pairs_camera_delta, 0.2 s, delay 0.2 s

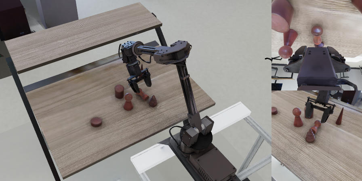R 26 -14 1110, 36 89 30, 77 -46 45, 47. Camera 865, 2 -68 -74

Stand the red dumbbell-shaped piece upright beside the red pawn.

position x=-3 y=+18 z=+21 rotation rx=+0.2 ry=-0.4 rz=-0.3 grip=-1
